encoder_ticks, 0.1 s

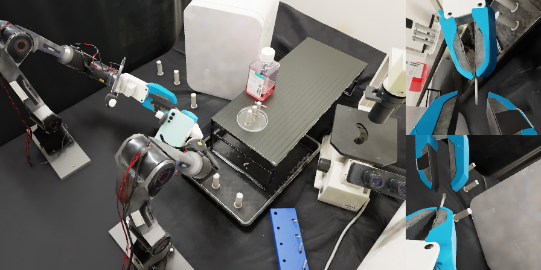R joints 1 90 -28 -74 -59 119, 334 -25 124, 49 81 -31, 67 -13 73, 2. L joints 9 88 -30 86 -62 165, 328 25 139, 41 -85 -34, -49 11 -87, 30. Camera -108 -562 904, 44 44 -79, 71 -71 0
2064,3078,1732,1205,1382,3400,2,2147,3054,1712,3028,1338,3921,30

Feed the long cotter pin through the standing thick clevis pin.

2064,3078,1732,1205,1382,3400,0,2122,3078,1705,2999,1362,3937,31
